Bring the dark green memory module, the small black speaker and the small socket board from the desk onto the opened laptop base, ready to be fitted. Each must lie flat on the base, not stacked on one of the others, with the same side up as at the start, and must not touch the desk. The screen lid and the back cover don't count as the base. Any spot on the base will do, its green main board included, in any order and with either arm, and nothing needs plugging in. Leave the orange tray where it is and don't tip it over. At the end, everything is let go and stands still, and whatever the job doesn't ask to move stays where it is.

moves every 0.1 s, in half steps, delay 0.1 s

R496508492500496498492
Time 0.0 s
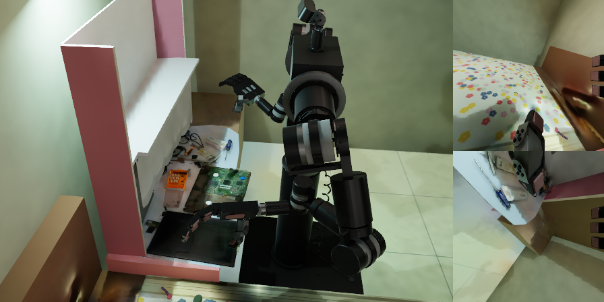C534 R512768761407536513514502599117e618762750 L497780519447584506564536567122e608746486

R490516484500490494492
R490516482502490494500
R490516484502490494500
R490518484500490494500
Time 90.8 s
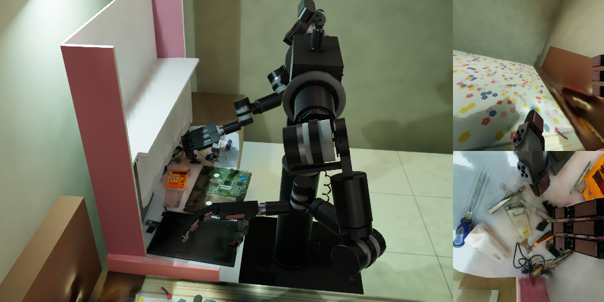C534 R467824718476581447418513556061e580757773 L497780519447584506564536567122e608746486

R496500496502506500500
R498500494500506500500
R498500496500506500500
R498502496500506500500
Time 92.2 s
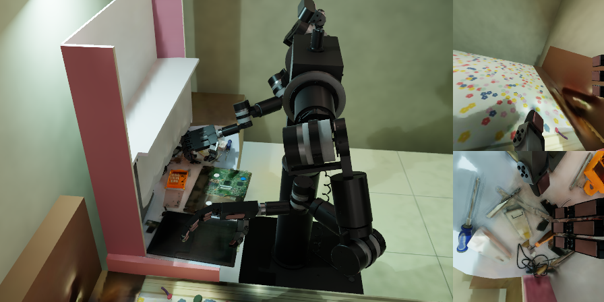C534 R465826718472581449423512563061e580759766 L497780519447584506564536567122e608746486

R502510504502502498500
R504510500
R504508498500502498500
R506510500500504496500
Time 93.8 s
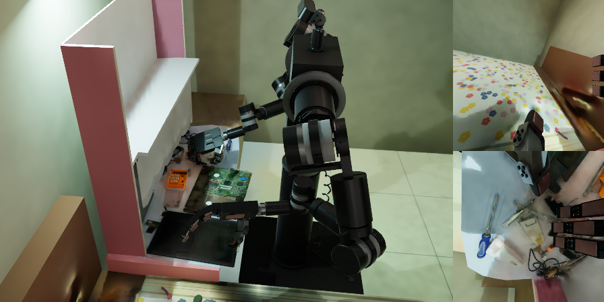C534 R474828717472583453428514568061e586761762 L497780519447584506564536567122e608746486

R508500498500502498500
R506502498
R506500498
R506500498
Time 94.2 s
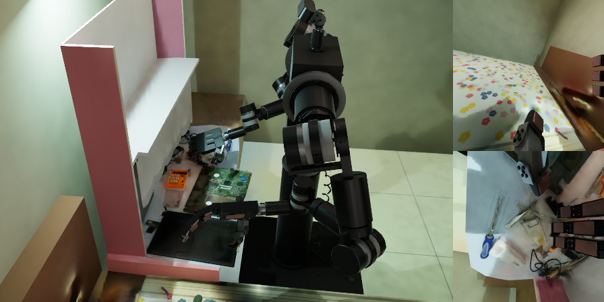C534 R475828716472584453429515568061e587761762 L497780519447584506564536567122e608746486

R506500498
R504500498
R504500498500502500500
R506500500
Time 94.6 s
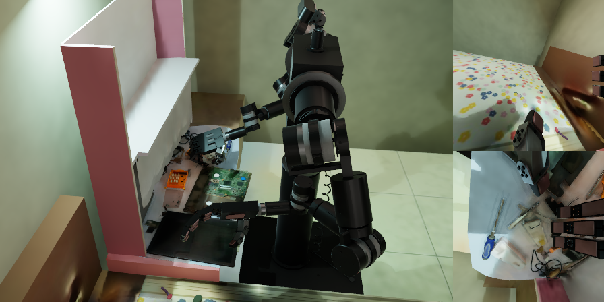C534 R476828716472584453429515569061e588761762 L497780519447584506564536567122e608746486

R506500498
R504500498
R504502498
R504502500500502498500
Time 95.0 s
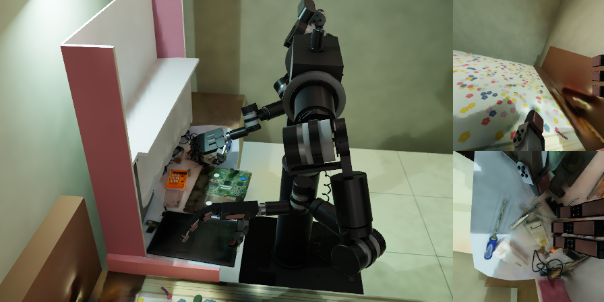C534 R477828715472584453429515569061e589762761 L497780519447584506564536567122e608746486

R504500498
R504498498
R504500498
hold
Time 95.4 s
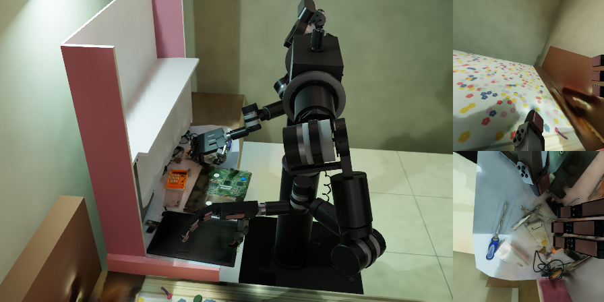C534 R478828715472584453430516570061e589762761 L497780519447584506564536567122e608746486

hold
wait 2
R514500502500494500500
R524500502502490500500
R516500502502494500500
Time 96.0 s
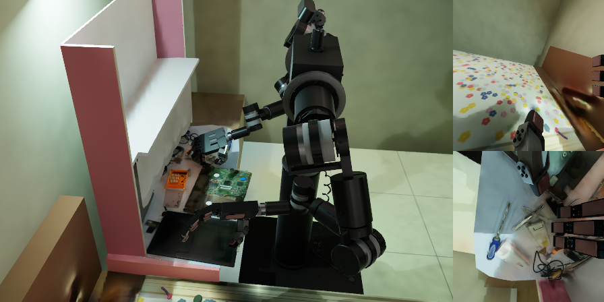C534 R480828715474584453428515568061e590761763 L497780519447584506564536567122e608746486

R516500500500492500500
R520500500500490500500
R518500502500492500500
R516500500500494498500
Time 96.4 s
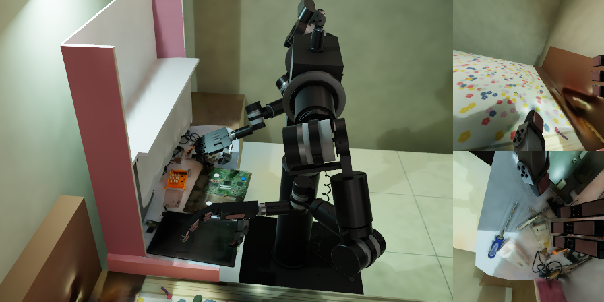C534 R484828715477584451424515563061e593760768 L497780519447584506564536567122e608746486

R516500500500494498500
R514500500500492500500
R512500500500494500500
R512500500
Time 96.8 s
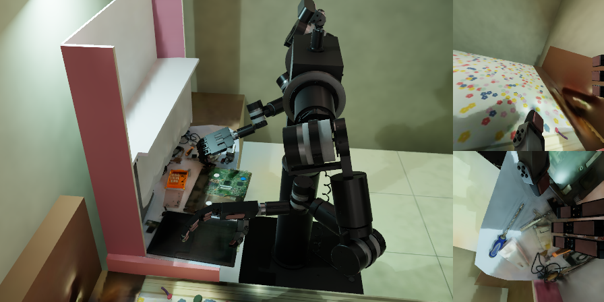C534 R487828715480584450421516559061e594759772 L497780519447584506564536567122e608746486

R510500498502498500500
R510500498
R510500498500498500500
R508500498
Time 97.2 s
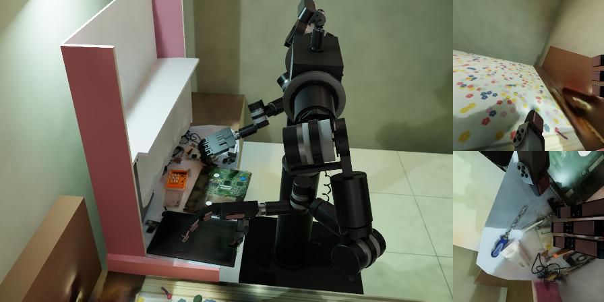C534 R490828714481585450420515558061e595759773 L497780519447584506564536567122e608746486

R506500498
R506500500500498498500
R506500500
R504500500
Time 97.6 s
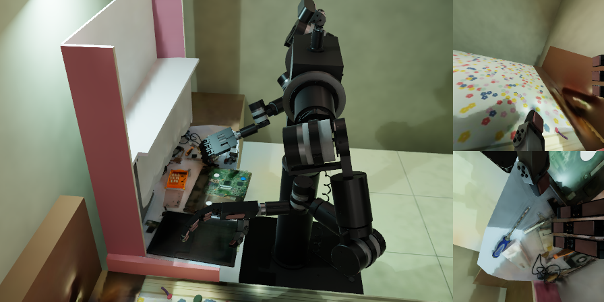C534 R491828714482585450419516557061e596759774 L497780519447584506564536567122e608746486

R504500498
R504500498
R506500498
R506500500
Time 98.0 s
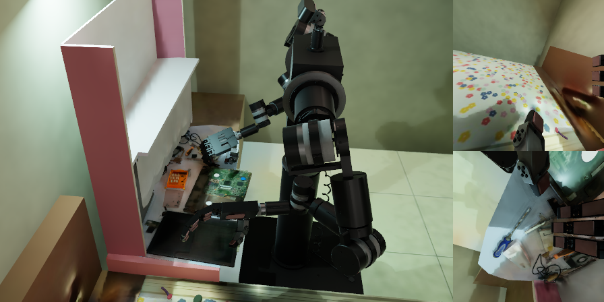C534 R492828714482585450419516557061e596759774 L497780519447584506564536567122e608746486

R504500500
R504500498
R504500498
R504500498
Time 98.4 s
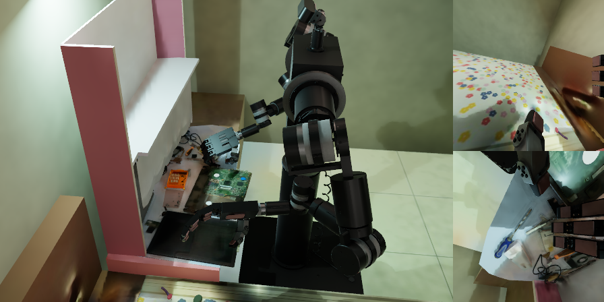C534 R493828714482585450419516557061e597759774 L497780519447584506564536567122e608746486

R506500500
R506500500
hold
hold
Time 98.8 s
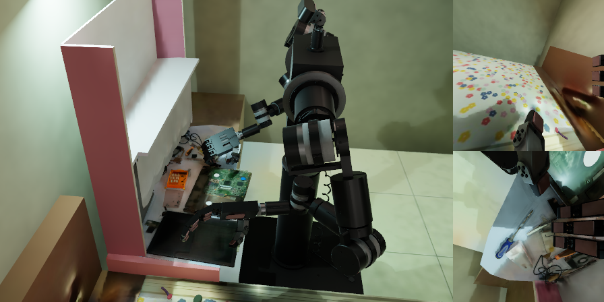C534 R494828713482585450419516557061e598759773 L497780519447584506564536567122e608746486

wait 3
R510500496504508496500
R522502494506514494500
R522500488502518496500
R518500490500524496500
